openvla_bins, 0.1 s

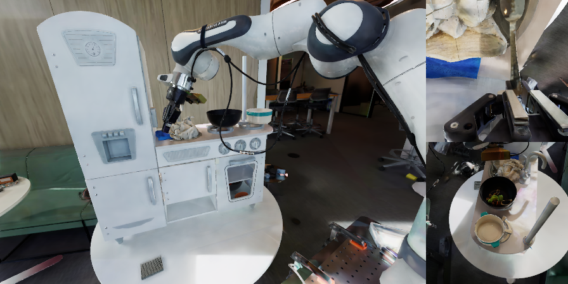R -186 -49 669, -33 94 2, 53 20 -82, 19. Camera 220, -4 -95 -32

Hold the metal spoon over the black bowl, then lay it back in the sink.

129 130 129 128 127 128 0
